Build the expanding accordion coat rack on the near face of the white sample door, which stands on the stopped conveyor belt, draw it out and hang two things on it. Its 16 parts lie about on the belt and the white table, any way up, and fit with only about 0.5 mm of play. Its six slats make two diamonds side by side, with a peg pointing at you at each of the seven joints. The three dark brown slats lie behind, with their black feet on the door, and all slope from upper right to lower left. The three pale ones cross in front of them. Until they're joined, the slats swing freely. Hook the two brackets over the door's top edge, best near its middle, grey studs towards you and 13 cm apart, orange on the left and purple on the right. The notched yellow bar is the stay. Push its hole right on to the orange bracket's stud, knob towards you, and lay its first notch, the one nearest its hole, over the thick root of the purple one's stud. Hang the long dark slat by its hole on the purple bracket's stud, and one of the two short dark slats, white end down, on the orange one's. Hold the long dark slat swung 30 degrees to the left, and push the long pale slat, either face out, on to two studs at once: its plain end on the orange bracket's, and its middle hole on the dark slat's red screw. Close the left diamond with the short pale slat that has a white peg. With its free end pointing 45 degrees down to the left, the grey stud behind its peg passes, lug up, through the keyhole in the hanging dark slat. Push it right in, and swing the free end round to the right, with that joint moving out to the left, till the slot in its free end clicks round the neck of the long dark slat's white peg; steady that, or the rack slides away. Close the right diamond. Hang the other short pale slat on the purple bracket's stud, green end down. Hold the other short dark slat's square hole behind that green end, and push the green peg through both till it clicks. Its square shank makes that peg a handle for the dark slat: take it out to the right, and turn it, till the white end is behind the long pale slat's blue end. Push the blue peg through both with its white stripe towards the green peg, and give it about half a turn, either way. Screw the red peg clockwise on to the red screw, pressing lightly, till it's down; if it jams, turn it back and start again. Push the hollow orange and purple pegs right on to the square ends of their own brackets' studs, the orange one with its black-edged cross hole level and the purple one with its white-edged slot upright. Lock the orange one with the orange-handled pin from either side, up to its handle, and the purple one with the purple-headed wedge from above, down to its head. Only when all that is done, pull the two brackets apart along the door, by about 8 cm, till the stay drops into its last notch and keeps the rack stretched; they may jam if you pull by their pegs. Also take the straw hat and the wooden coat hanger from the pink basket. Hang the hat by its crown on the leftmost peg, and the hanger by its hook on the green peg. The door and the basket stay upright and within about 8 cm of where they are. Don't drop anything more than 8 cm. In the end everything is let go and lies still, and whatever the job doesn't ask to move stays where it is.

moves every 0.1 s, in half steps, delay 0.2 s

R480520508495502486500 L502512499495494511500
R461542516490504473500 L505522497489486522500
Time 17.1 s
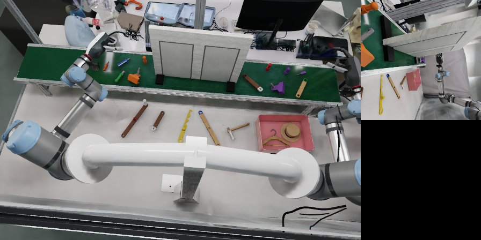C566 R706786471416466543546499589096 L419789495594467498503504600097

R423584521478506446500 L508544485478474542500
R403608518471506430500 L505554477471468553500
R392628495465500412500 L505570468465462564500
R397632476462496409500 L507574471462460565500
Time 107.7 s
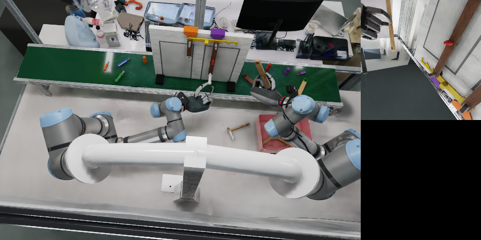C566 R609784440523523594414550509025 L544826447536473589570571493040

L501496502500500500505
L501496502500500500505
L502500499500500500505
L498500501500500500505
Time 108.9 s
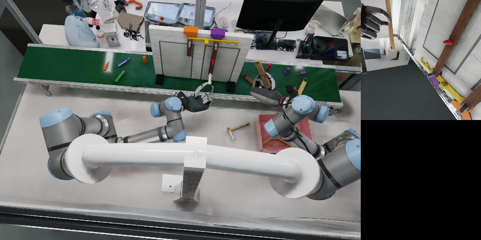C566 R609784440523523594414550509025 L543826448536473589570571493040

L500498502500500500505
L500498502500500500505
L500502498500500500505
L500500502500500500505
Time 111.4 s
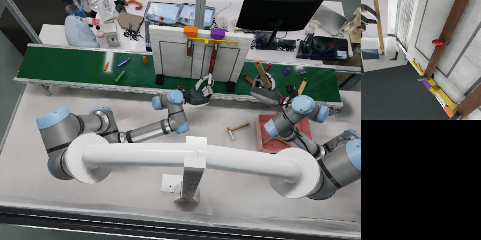C566 R609784440523523594414550509025 L545825460535473590570571493040

hold
L502498500500500498460
L502498500500500498460
L500500500500500498484
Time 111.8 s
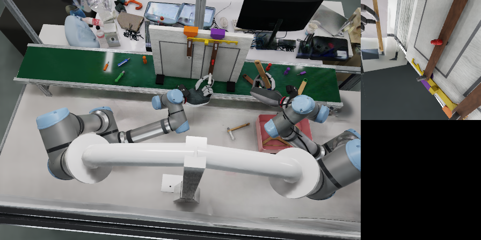C566 R609784440523523594414550509025 L545825460535473590570571493020

L498504500500500500491
L498504500500500500491
L500500500500500500491
hold
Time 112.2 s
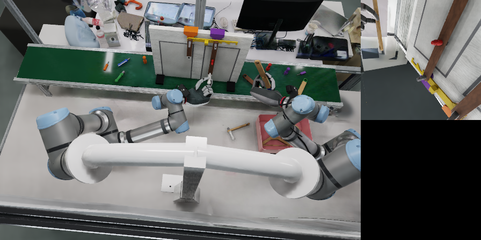C566 R609784440523523594414550509025 L545825460535473590571570493014

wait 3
R474500504 L490500500501500504491
R447500508 L481500502502500511491
R392498514 L458496505502500519491
R361498517 L442494509502500525491
R335498519 L434490509503500530491
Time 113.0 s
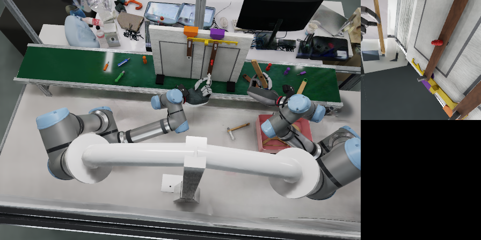C566 R601784441524523594414550509025 L542826460537474589567574494014

R337498521 L434488511503500530491
R335498521 L434482509503500530491
R333498520 L435480507503500530491
R333500519502498500490 L434476509503500530491
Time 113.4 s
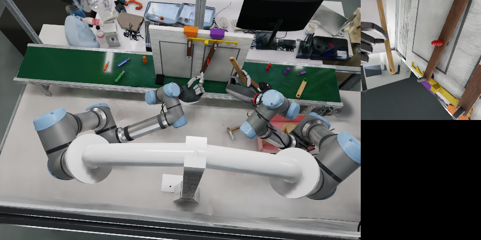C566 R572784445523523594414550509025 L530824461541480589552585495014

R333498519 L437474508503500530491
R339498520 L439470508503500530491
R341496520 L439468508503500530491
R383498534 L453472507503500523491
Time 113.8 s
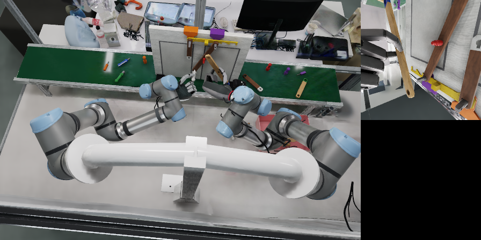C566 R542784448523523595414550509025 L519820463544486589535593497014

R421496549 L464476506502500517491
R471498553 L483486504503500507491
R490496545 L493490503
R503496523 L500494502
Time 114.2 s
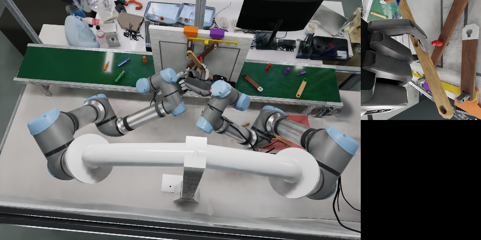C566 R525784456523523595414550509024 L512817463546491588524597498014

R504498511 L500496502
L500496502
L500496502
L500496502
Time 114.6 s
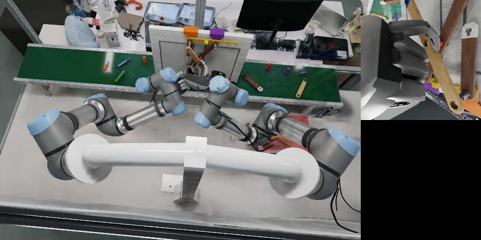C566 R526784459523523595414550509024 L512816463546490588524597498014

L500496502
L500496502
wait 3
R501502504
R500502508
R500502510500500498490
R500502510
R501500506
hold
hold
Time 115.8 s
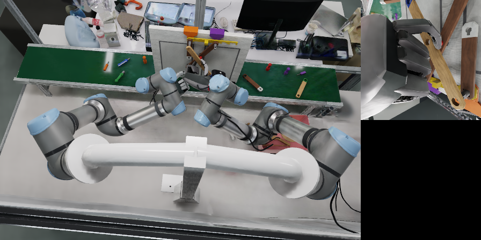C566 R526784460523522595414550509024 L512816463546490588524597498014

hold
R497498503
R497498505
R498498510498500501490
R499496512496500501490
R499496512489498502490
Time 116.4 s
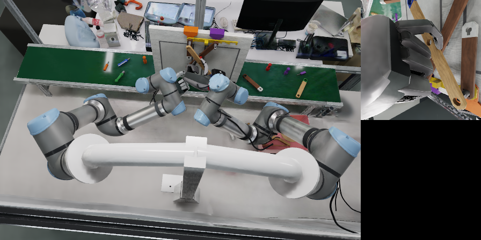C566 R526784461523522595414550509024 L512816463546490588524597498014

R500494510487494501490
R500494508489494502490
R501496506494496501490
R499498506
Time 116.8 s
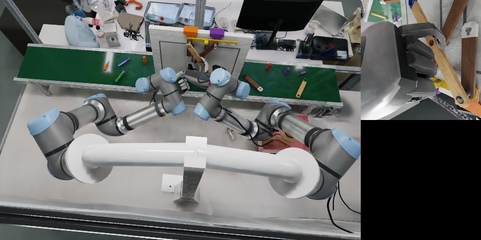C566 R526783463520529594413550503024 L512816463546490588524597499014

R499498506
R499500506
R501502506500502502490
R503506505
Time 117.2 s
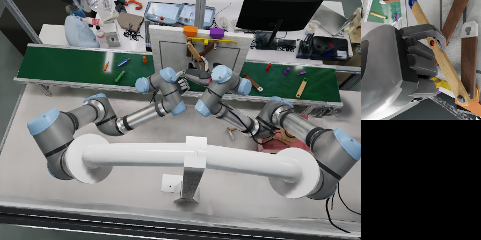C566 R526783464519530593413550502024 L512816464545490588524597499014

R503508505501502504490
R505510503
R505512503
R506512501
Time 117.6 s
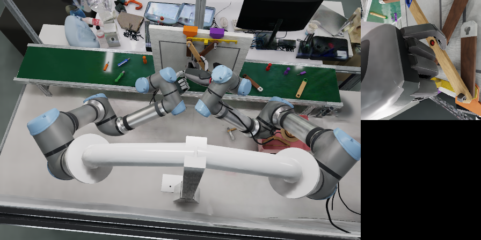C566 R526783464519530593412548502024 L512816464545490589524597499014

R508512502
R508510502
R507508504501504496490
R505508503503506497490
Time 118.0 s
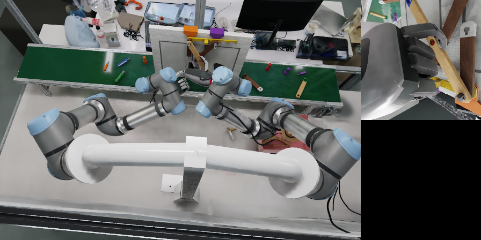C566 R526783464519530594412548503024 L511816464545490589524597499014

R505506505505506497490
R503506505502506499490
R503506505502504500490 L503502497
R503506503 L503502497
R503506503 L503502497
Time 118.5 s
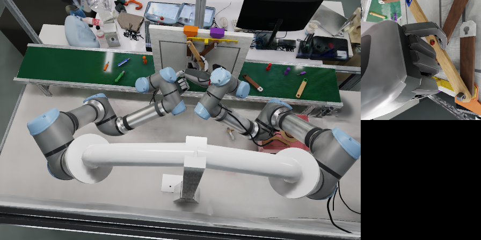C566 R526783465522527594413548506024 L511816464545489589524597499014

R503506503 L503502497
R503506503 L503502495
R504506501 L503502495
R504506501 L503502497
R504506501 L503502495
R503506503 L503502495
R503506503 L503502497
R503506503 L503502497
R504506501 L503502497
R504506501 L503502497
R503506503 L503502497
R504504501 L503502497
R504504501 L502502499
R504502501 L504502501
R502500499 L503502503
R502498499
R500496498
